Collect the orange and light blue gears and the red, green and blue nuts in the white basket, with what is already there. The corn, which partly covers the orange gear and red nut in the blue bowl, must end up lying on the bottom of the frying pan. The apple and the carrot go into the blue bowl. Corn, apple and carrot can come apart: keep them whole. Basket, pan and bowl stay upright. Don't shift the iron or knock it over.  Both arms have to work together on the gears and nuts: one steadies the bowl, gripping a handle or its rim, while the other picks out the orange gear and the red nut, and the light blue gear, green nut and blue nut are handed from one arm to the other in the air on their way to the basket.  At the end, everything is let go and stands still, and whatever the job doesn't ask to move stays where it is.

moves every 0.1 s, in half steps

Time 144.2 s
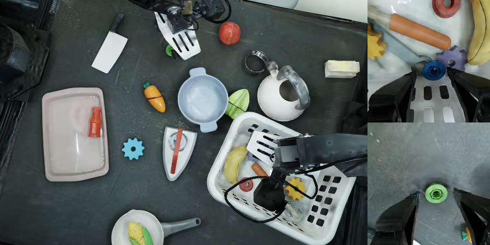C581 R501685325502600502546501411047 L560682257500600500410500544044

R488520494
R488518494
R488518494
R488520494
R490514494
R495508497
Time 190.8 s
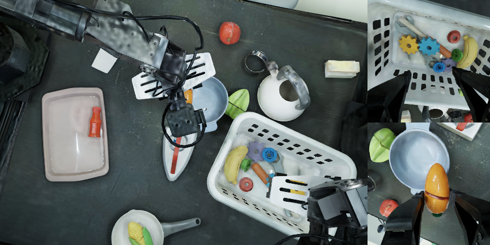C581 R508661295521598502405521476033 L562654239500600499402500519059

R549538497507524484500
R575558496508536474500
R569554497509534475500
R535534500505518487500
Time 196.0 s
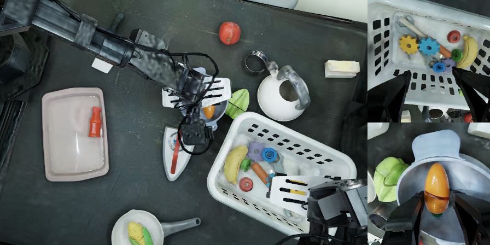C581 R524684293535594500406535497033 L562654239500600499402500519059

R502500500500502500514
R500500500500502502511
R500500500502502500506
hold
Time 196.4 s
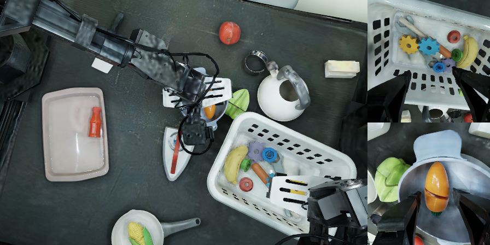C581 R524684293535594500406535498044 L562654239500600499402500519059

hold
hold
R484466500
R469430501
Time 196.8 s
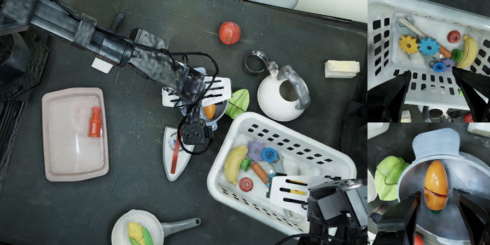C581 R523682294534594501406534498044 L562654239500600499402500519059

R475402518501500506500
R485396536504502509500
R505406560505500513500
R522414579505498515500
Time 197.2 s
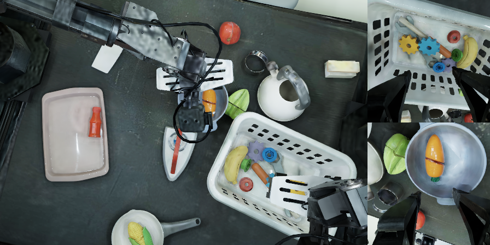C581 R521667301527596504404527500044 L562654239500600499402500519059

R519444559502496510500
R510472526
R502494502
R503496493
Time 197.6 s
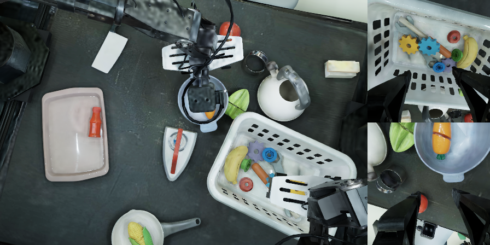C581 R523662307524597505403524497044 L562654239500600499402500519059

R502498491
R501498494
R501500494
R501500494
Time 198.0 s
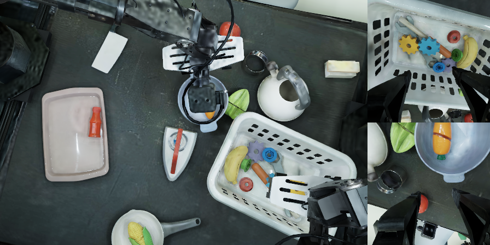C581 R523662307524597505403524498044 L562654239500600499402500519059

R501500496
hold
hold
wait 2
R506502507
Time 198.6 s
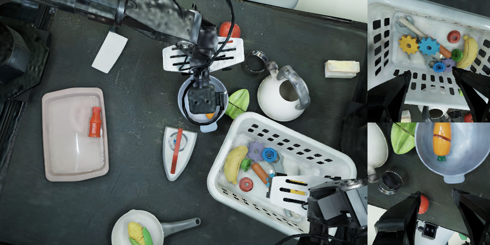C581 R523662306524597505403524498044 L562654239500600499402500519059

R519506522501500506500
R537512547501500512500
R550518575500500518500
R553526601498498521500
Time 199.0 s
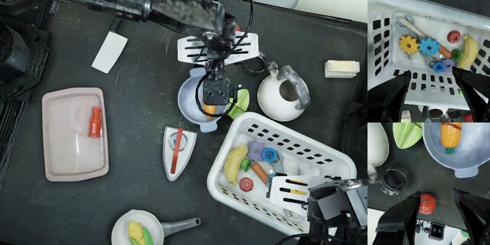C581 R530665313516599505401516502044 L562654239500600499402500519059

R550530614497500523500
R541530612495502522500
R527528605492502518500
R517522584491500514500
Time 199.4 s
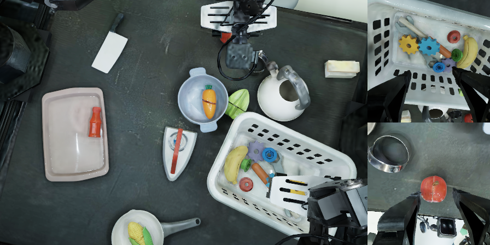C581 R537672330503600502400503504044 L562654239500600499402500519059

R509512559494500510500
R505500530
R501496512
R501492504
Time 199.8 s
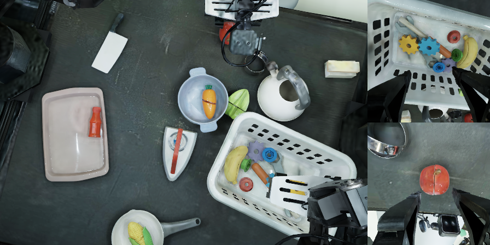C581 R537673336499600500400499504044 L562654239500600499402500519059

R499494504
R499494504
R499494504
R500492502
R500492502
R499494506
R501494504
R501494504
R501494504
R500494502
R500494502
R500494502
R500494500
R502494500
hold
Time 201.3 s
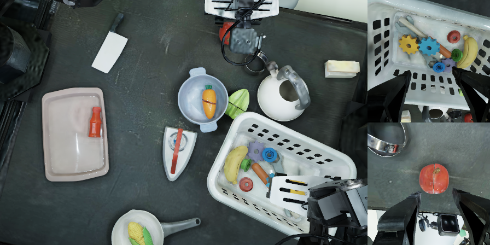C581 R537673336499600500400500504044 L562654239500600499402500519059

hold
hold
R500508502500496500517
R498518502500492500517
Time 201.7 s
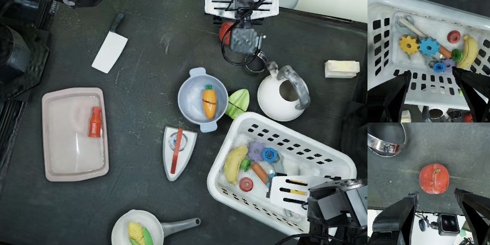C581 R537673336500600500400500504055 L562654239500600499402500519059

R498524500500490500509
R494530499500488502500
R494526501500490502500
R494528501500494502500
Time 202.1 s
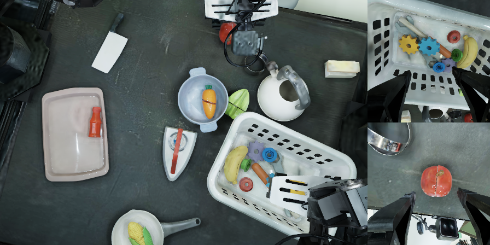C581 R538676336501600500400501498060 L562654239500600499402500519059

R494528499
R494528499
R493526497
R492526502
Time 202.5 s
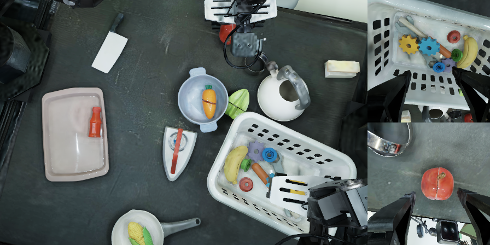C581 R538678336502600500400502498060 L562654239500600499402500519059

R492526500
R494526499
R492528502
R492530500
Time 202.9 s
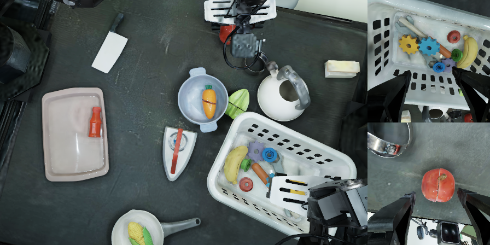C581 R538679336503600500400503498060 L562654239500600499402500519059

R491534498499498506500
R492532500499498506500
R491536498499498506500
R490540500499498506500
R489542498499498506500
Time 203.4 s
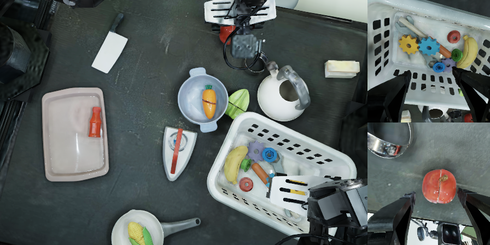C581 R538680336503600500400503498060 L562654239500600499402500519059

R489540498499500506500
R489538498499500506500
R489534498500498508500
R488532501500498508500
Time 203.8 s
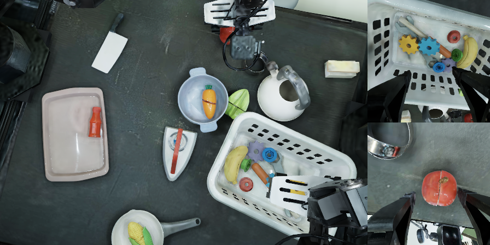C581 R538681336503600500400503498060 L562654239500600499402500519059

R490532500499498506500
R493526497
R494522499
R492516500
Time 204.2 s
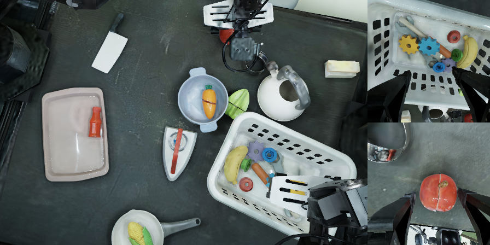C581 R538683336502600500400502497060 L562654239500600499402500519059

R494510499
R498504500
hold
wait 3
R500500498500502500495
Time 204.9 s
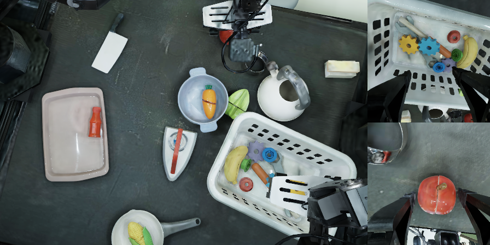C581 R537684336501600500400501497059 L562654239500600499402500519059

R500500500500500500495
R500500500500500500494
R500500500500500500494
R500500498500502500494
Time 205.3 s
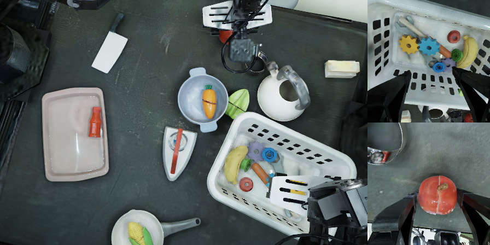C581 R537684336500600500400500497052 L562654239500600499402500519059

R500500500500502500494
R500500500500500500495
R500500500500500500495
R497468497500494500507
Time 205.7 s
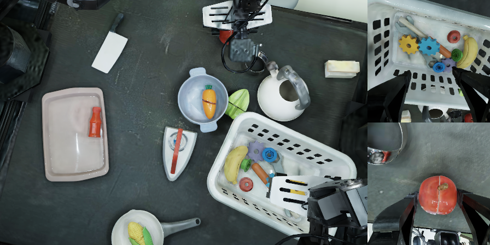C581 R537684336500600500400500496051 L562654239500600499402500519059

R494436491500488500500
R491428477500476498500
R497422466501468494500
R492434455501464494500
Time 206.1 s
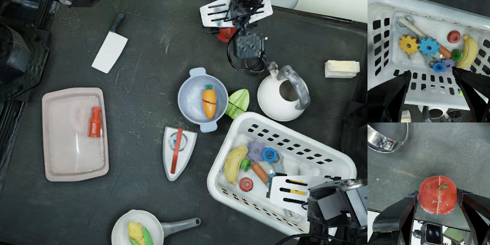C581 R534677334498600500402498479051 L562654239500600499402500519059

R484444448500466498500
R484446446502466498500
R482446449501464496500
R482446449501464496500
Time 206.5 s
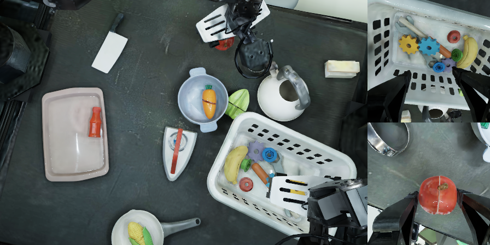C581 R530672326498600500411498455051 L562654239500600499402500519059

R482446449501464496500
R482448449501464496500
R481448451501464496500
R480450449501464496500
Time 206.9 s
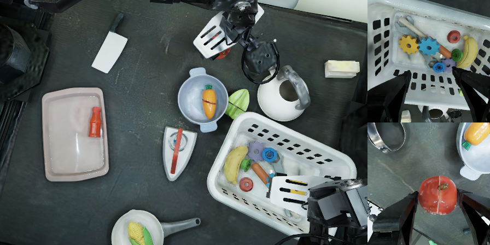C581 R527667320498600500423499437051 L562654239500600499402500519059

R480450449499464496500
R481450451501464494500
R480450449501464494500
R488462464501478494500
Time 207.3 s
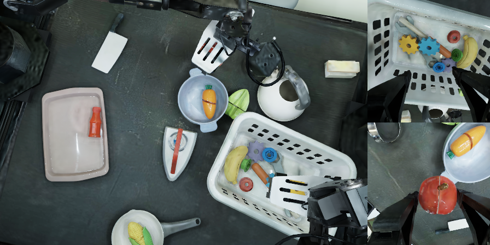C581 R522661312499600501442500418051 L562654239500600499402500519059

R495472479499492494500
R498480492
R503482495
R503482495
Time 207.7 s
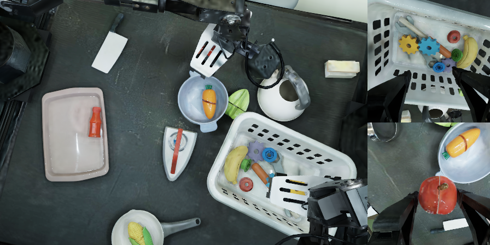C581 R521660310499600501444500417051 L562654239500600499402500519059

R503482495
R503484497
R501492496
R502496498
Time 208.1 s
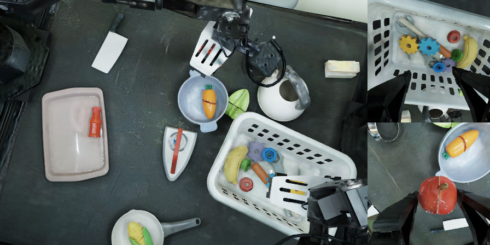C581 R522658310501600500444501417051 L562654239500600499402500519059

hold
hold
R501498496
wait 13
R500502498500498500500
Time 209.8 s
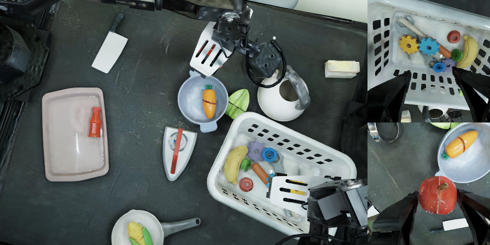C581 R522658310501600500444501417051 L562654239500600499402500519059

R495508489500490502500
R491518477500478500500
R484526465500470500500
R478534456500464502500
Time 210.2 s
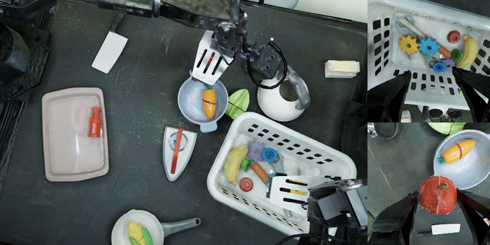C581 R521660306502600500458501409051 L562654239500600499402500519059

R473538451500458502500
R468542450500456502500
R467540452500456502500
R468540458500458502500
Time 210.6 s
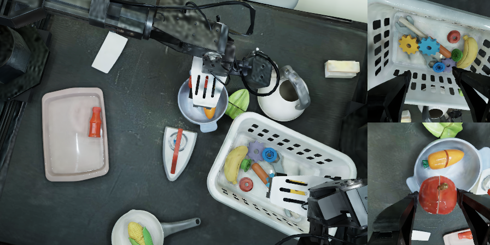C581 R516666296502600501486501401051 L562654239500600499402500519059

R469536464500464502500
R474530473501472504500
R480522482501482504500
R485516495501492504500
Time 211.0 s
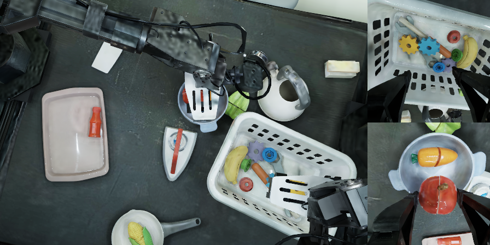C581 R513669291502600501502501400051 L562654239500600499402500519059

R490510500
R493508504
R493508504
R492508502
R492506502
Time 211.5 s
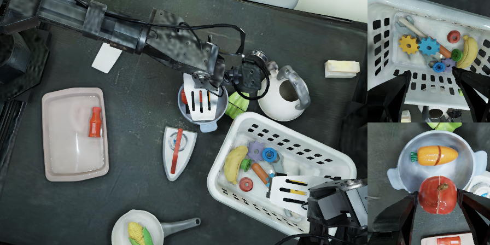C581 R512670291501600501503501400051 L562654239500600499402500519059

R497506503
R497504503
hold
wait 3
R500508500
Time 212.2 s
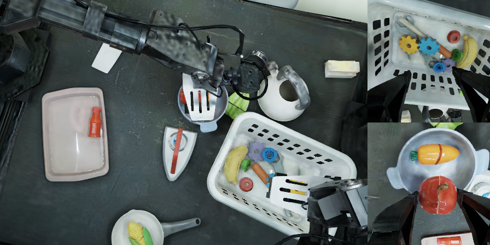C581 R512670292501600501503501400051 L562654239500600499402500519059

R499514496
R499520496
R497522497
R495524497
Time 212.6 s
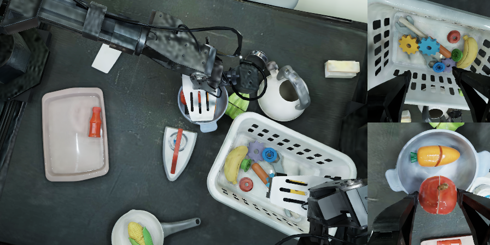C581 R512672292502600501503501400051 L562654239500600499402500519059

R495526497
R497524497
R495526497
R496530499
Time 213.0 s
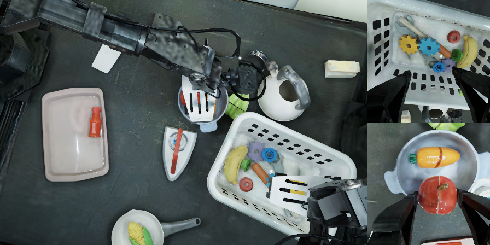C581 R512673291503600501503501400051 L562654239500600499402500519059

R495528497
R496530499
R496530499
R493530497
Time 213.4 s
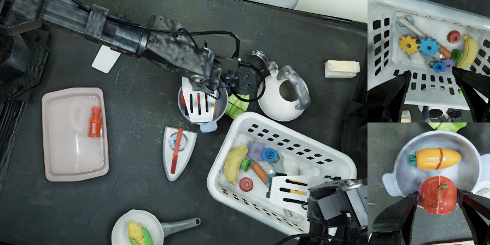C581 R512675291503600501503501400051 L562654239500600499402500519059

R496530499
R495530497
R493532497
R494530499
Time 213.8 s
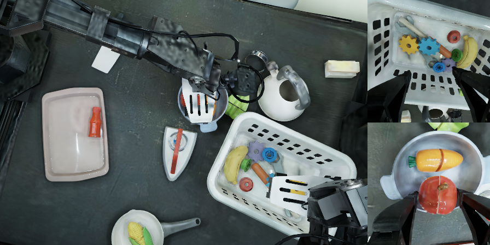C581 R512677291503600501503501400051 L562654239500600499402500519059

R495528497
R493526497
R495522497
R494520499
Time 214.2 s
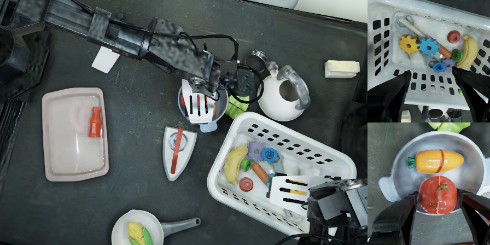C581 R512678291503600501503501400051 L562654239500600499402500519059

R493522497
R493520497
R496518499
R498512498
R498508498
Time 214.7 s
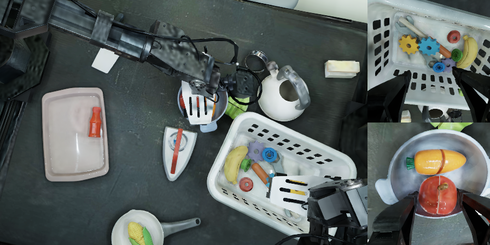C581 R512680291501600501503501400051 L562654239500600499402500519059

R498504498
hold
hold
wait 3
R500500500500502500514
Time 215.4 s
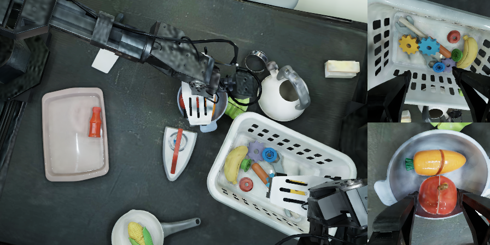C581 R512680291501600501503501400052 L562654239500600499402500519059

R502500500500502498510
R502500500500500498506
hold
hold
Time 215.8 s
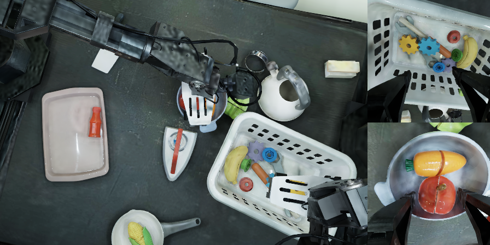C581 R512680291501600501503501400060 L562654239500600499402500519059

hold
R496452501
R494408501
R471382508
R449378511
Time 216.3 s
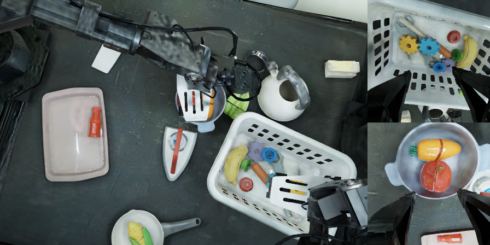C581 R507668292500600501503501400060 L562654239500600499402500519059

R422394519
R407408525
R436444516
R473472508
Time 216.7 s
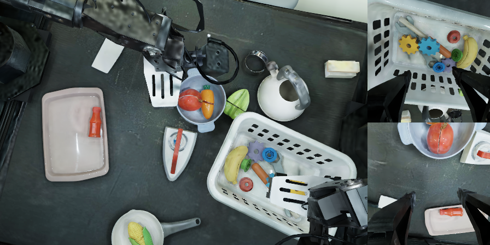C581 R495655295501600501503501400060 L562654239500600499402500519059

R493494504
R498496502
R500494502
R500494502
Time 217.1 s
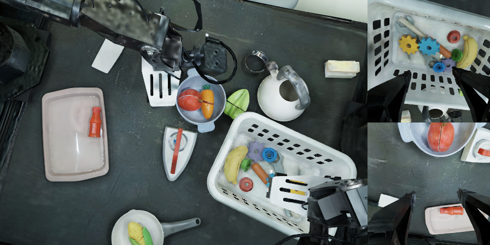C581 R495655295501600501502501400060 L562654239500600499402500519059

R500496502
hold
hold
hold
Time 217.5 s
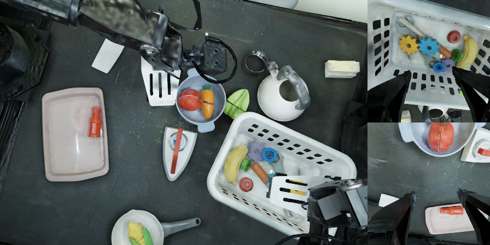C581 R495654295502600501502501400060 L562654239500600499402500519059

hold
hold
hold
hold
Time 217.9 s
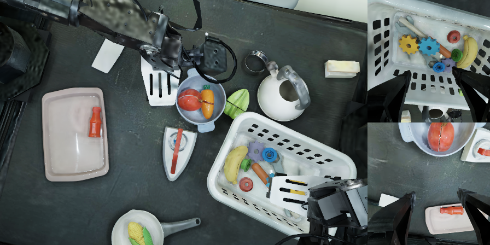C581 R494654295502600501502501400060 L562654239500600499402500519059

hold
hold
hold
hold
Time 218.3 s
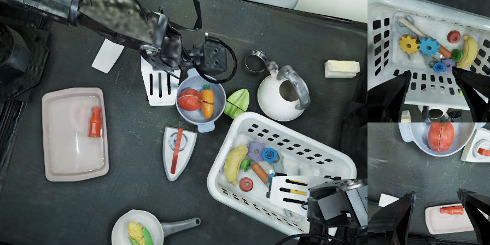C581 R494654295502600501502501400060 L562654239500600499402500519059

hold
hold
hold
hold
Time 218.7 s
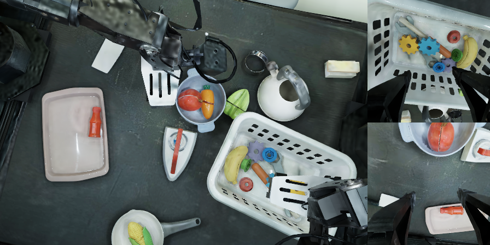C581 R494654295502600501502501400060 L562654239500600499402500519059

done
